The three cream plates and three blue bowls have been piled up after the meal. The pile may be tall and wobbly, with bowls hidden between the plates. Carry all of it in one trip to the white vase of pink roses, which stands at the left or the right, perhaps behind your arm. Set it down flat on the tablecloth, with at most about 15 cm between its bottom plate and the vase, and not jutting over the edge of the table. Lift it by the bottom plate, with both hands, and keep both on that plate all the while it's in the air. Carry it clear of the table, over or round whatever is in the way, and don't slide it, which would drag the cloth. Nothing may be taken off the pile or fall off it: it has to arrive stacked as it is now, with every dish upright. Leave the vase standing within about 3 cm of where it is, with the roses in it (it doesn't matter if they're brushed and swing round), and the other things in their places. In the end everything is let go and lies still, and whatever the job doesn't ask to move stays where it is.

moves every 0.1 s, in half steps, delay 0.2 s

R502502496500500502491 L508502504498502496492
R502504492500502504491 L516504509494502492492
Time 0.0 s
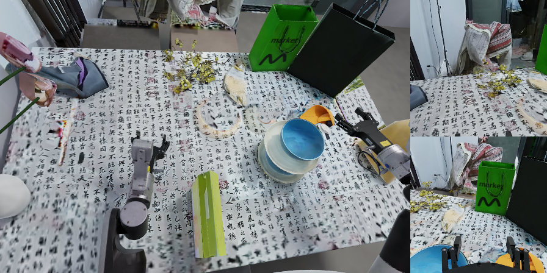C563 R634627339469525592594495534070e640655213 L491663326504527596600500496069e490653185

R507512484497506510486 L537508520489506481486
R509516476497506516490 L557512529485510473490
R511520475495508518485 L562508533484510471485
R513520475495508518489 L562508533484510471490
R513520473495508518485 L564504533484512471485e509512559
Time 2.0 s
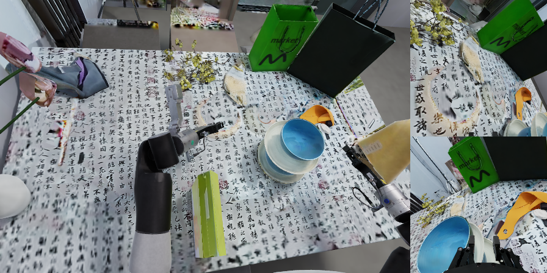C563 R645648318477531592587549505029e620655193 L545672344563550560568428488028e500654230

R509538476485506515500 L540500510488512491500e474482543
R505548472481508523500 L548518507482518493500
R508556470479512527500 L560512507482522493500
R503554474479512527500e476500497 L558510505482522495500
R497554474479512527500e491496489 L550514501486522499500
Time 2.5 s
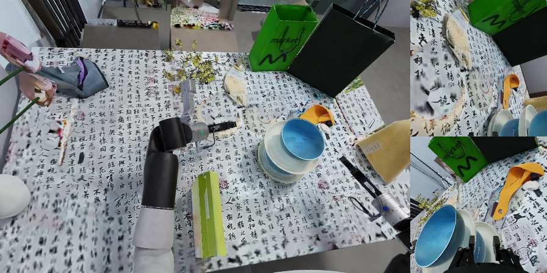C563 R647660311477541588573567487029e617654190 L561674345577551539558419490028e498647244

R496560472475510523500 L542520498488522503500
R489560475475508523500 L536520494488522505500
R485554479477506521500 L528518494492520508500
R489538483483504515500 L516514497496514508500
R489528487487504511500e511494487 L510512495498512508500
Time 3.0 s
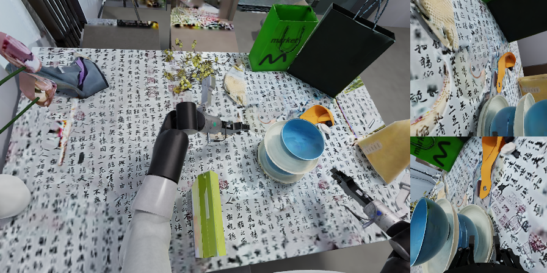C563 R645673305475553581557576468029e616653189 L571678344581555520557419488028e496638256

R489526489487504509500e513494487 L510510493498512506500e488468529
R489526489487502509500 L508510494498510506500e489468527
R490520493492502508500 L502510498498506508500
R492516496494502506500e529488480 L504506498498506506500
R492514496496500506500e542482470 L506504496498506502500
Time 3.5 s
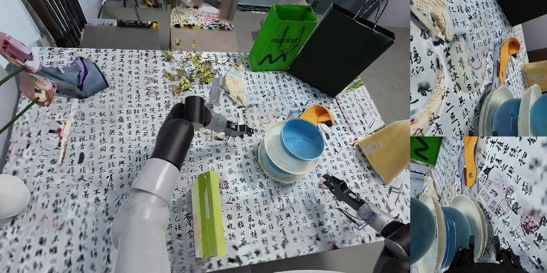C563 R642679303473558576548577458029e619652186 L574681342579560510561422485028e494630264

R493518490492498504500 L504504496500506504500e491476518
R492516494492500506500 L502506496500506504500e489476517
R492512498494502506500e535484480 L496508500502506506500
R496508500e548476473 L498504500
R496508492
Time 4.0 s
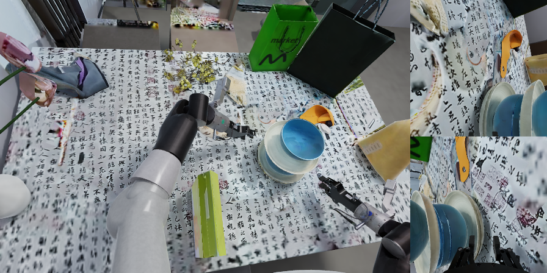C563 R641682302471560574544577454029e624650183 L575682341579561506561423482028e494626267

R498504496 Le494492506
Le494492506
L496502504
hold
hold
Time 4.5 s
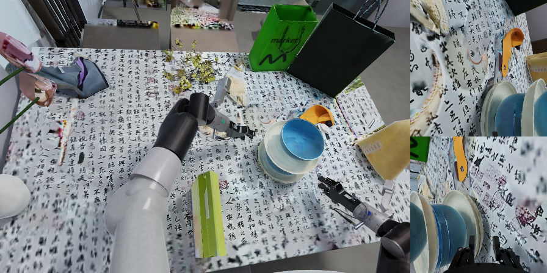C563 R641683301470561573545577454029e628648181 L575683341578562506562424482028e494625268

hold
hold
hold
hold
R477516511 L521516485498500498500
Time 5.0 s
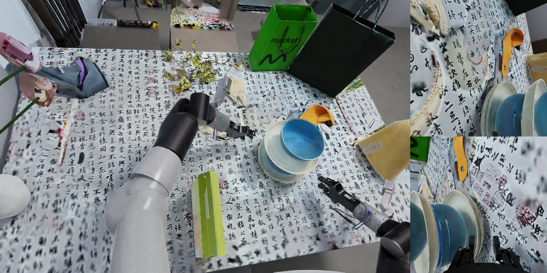C563 R641683301470561573545577454029e628648181 L575682341578562506562423482028e494626268

R457530520 L538528472498500494500
R461520516e518492493 L534524472
R471516514e536488492 L529522478496500496500
R475526511 L531520482e506498502
R473522513 L529520480498500496500e504496504
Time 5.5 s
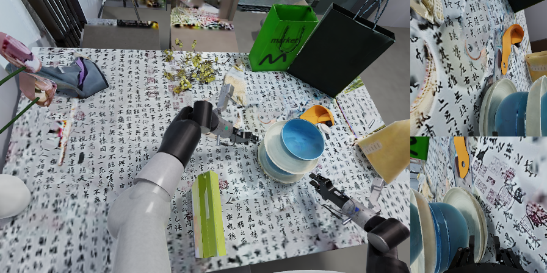C563 R634687305471561574544577454029e629648181 L581687337580559506559421483028e496628266

R479514515 L515520487
R483510513e518498505 L517514491500502498500
R485508511e524496501 L519512491
R488510505 L514512493
R492508504 L510508495
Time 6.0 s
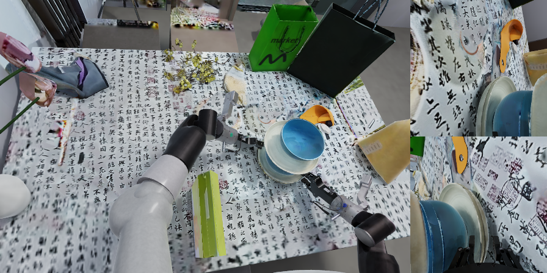C563 R629691308471561573544577454029e631648182 L586691334582557505557420483028e497628266

R494506508 L510508493
R491506510 L510510493e504490506
R489506509e514498505 L512512493e504490508
R494504506e516496503 L504510496
R498502500500498500495 L504502498498500500495
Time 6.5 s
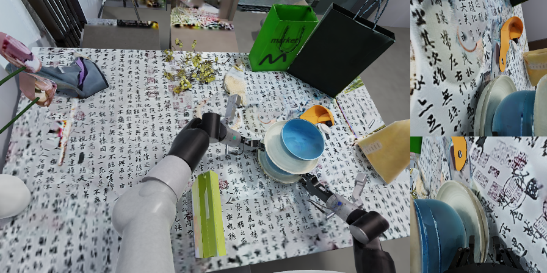C563 R627694310471561573544577454029e633648183 L589693333582557505557420483028e499627267

R500500500500500500495 L502500498498500500495
R500500500500500500494 L502500498500500500494
R500500500500500500494 L502500498500500500494
R498500500500500500494 L502500498500500500494
R498500500500500500494 L500500498500500500494
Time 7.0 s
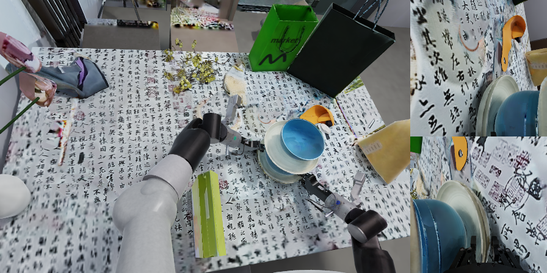C563 R627694310470561573545577454021e635648183 L590693333582557505557420484021e499627267

R500500500500500500494 L500500498500500498494
R500500500500500500494 L500500500500500500494
R500498502500500500494 L500500500500500500495
R500498502500500500495 L502500500500502500495
R498498502502500500495 L502500500500502500495
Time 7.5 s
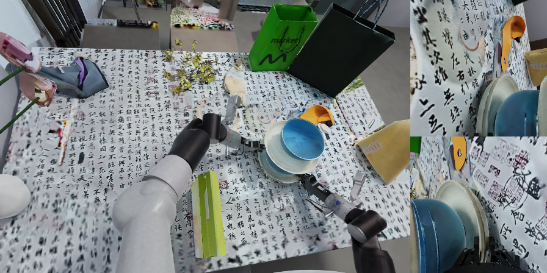C563 R627694310470562573545576453014e634648183 L589693333582557505557419484013e499627267

R498498502502500500495 L500500500500500500495
R498498500500500502507 L500500498500500500507
hold
hold
hold
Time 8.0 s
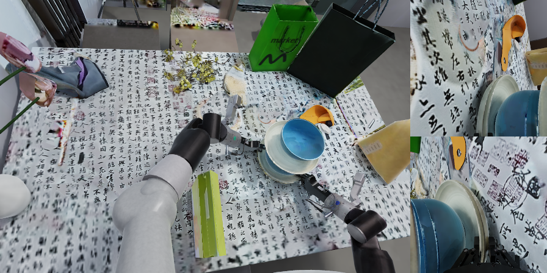C563 R627694310470562573544576453014e634648183 L589693333582557505557420484013e499627267

hold
hold
R500494502500500500490 L502496500500500500490
R500492502 L502494500
R500484502 L500486500
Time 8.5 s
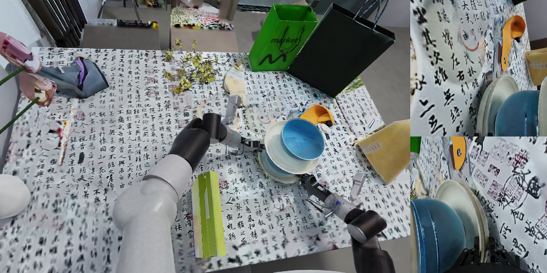C563 R627694310470562573544576453013e634648183 L589693333582557505557420484013e499627267

R500476502 L500478498
R500474502 L500476500
R500476502 L500478500
R498486502 L500486498e488488507
R498492502 L500492500e492488508
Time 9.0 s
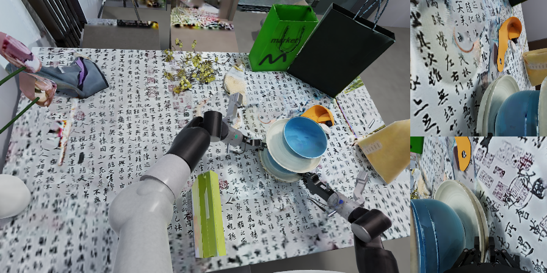C563 R627690310470562572544576453013e635648183 L590689333582557505557420484012e497627267

R498496500e508496496
Re508496496
hold
hold
hold
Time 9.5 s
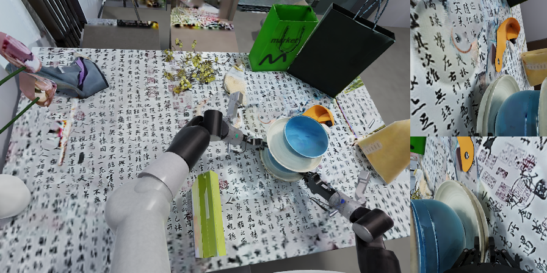C563 R627689310470562573545576453013e636647183 L590688333582557505557419484012e495625268

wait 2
R498498500 L500498500
R498496502 L500496500
R496490504502498500490 L496490500
R496484508502496500490 L492484502500496500490
R485478521500490500490 L478480507500490500490
R478474531500486498490 L467476510500486498490e449502489
R468474542502482498490 L455478516500482498490e441502483
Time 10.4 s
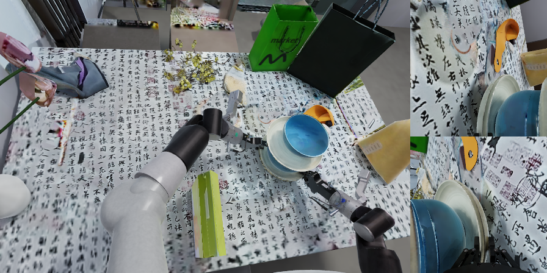C563 R625686311468562572546576454013e637648186 L587685333581558507558420485012e491626267

R461478546502480500490 L447480515500480500490
R455480548500478500490 L443482513500478500490
R453482550500476500490 L439484513500476498490
R451482551502476500490 L437484511500476498490
R449482549502476500490 L437484511500476500490
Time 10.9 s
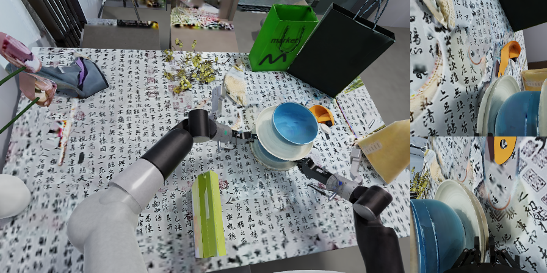C563 R615681322456562565553576464013e643651201 L574680337579557522559420496012e477627261

R445482547500476500490 L435484509500476500490
R443484547500476498490 L436486505500476498490
R440486543502476498490 L434488502500476498490
R440486539502478500490e516488575 L432488498500478500490e463516450
R465490524500488500490e522486545 L460492498498488500490e484516465
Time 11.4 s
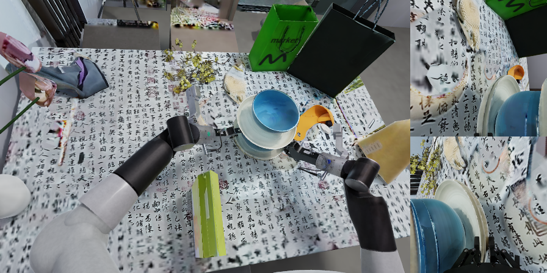C563 R600678333443562554560576476013e647652220 L557676339572557539559419509012e465629251

R465492522500488500490 L462492496498486498490
R449492525500482500490 L444492491500482498490
R459492520500486500490 L456494494500486498490
R457490520500488500490e508486544 L456492492500486500490
R443490521500484500490e505482554 L443492489500482500490
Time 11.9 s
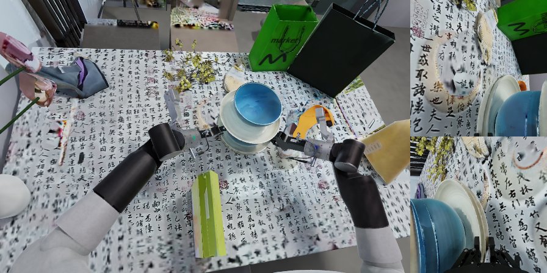C563 R589676339436562545563576485013e648650233 L545674338567557548557419517012e457631241

R455492516500486500490 L454494490500486500490e484510461
R455492514500486500490 L455494488500486500490e486512457
R441492515500484500490 L443492485498482500490
R447490513500488500490e496482544 L449494487498486500490
R447490511500488500490e500478544 L449494485500486500490
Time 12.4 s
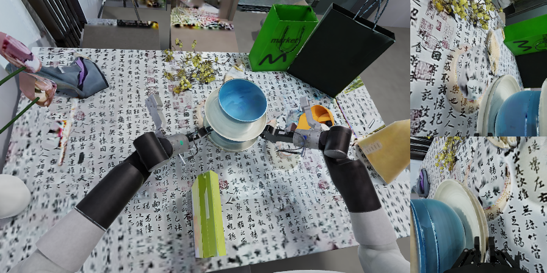C563 R575674342430562536564576494013e647647244 L532672336559557557554420525012e452631232

R439490509502482500490 L443492479500484498490
R445490509502486500490 L449492481500486500490e484498453
R446490507500486500490 L449492481500484500490e487500451
R436490507500484500490e479476549 L443494475500482500490
R442490507500486500490e488474545 L447494479500484500490
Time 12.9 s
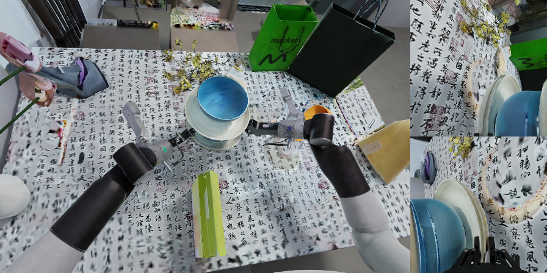C563 R561672343426562526564577502013e642644255 L519670331552557564550419531012e445627221

R444488505500486500490 L449492477500486500490
R436488503500484500490 L443490473500482500490e483482449
R444488503500486500490 L449492477500484500490e490490453
R444490503500486500490e478468543 L451494475500484500490
R434488500500484500490e473462547 L443492471500482500490
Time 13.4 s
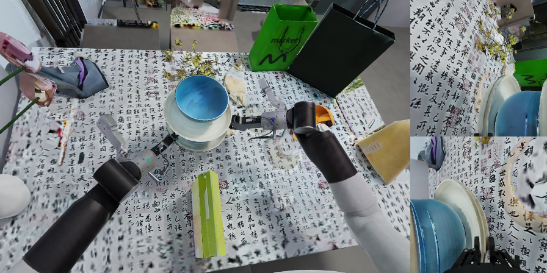C563 R545670343423562516563576511013e635639265 L506668326542556571545419538012e441622210

R446488501500486498490 L453490475500486502490
R444490497500486500490 L453492473498486502490e492478458
R434490492500484500490 L446494467498484500490e493474450
R444492495500488500490e472466533 L453498471500486500490
R444492491502488500490e476464531 L454498467500488502490
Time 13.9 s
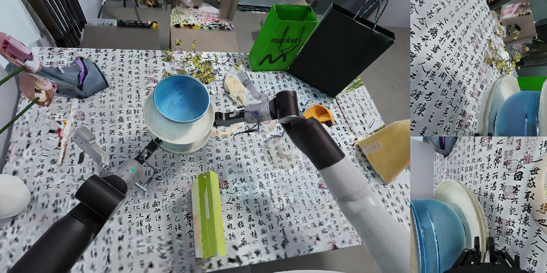C563 R530667342421562504561577520013e627632274 L493666319532557576539419544012e438616199

R441494485502486500490 L450498461498486500490e501474446
R447496487500488498490 L456502466498488502490e515506443
R447500481500490498490 L456508462498488500490
R439500477500490500490e465474516 L448506455500488500490
R445502475500492500490e471472516 L452510457498490502490e536520432
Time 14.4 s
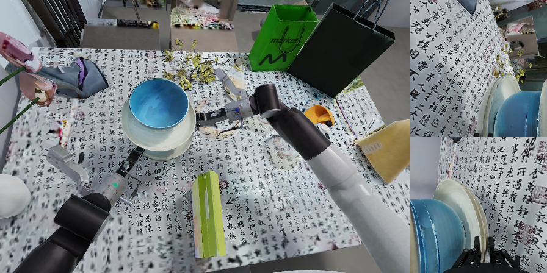C563 R516666338421562496559576527013e618626279 L482665311523556579534419548012e439611186

R449504471500492498490 L454512455498492502490e546528430
R444508467500494500490 L448512453500490500490
R444510467500494502490 L448514453500490500490
R448516461e476496501 L451520451498492500490
R450522457500498500490e480498499 L449526449e543506448
